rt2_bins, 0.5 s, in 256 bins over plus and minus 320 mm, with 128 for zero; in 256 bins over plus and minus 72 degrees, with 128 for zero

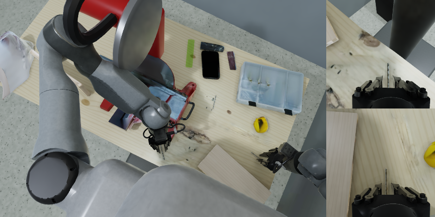R 354 -322 13, 4 21 -98, 98 -20 0, 24. L 193 68 14, -28 -25 -93, -66 76 0, 24. Camera 100 19 1022, 25 13 -96, 44 -90 0

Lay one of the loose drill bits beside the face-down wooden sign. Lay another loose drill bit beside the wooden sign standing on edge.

0 129 128 127 128 128 128 188 128 128 127 128 128 128 187
